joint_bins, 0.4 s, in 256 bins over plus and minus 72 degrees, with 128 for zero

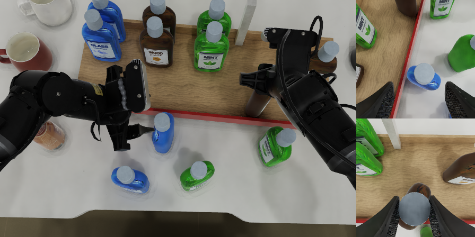R joints 29 94 -76 -22 50 40, 390 -152 209, 52 0 -85, 0 -100 0, 31. L joints -24 86 -68 -30 55 69, 292 83 213, 16 -54 -83, -98 -21 -5, 58. Camera 101 5 864, 28 2 -96, 9 -100 0

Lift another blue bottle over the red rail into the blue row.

132 133 125 120 135 146 43 129 129 128 126 128 132 150
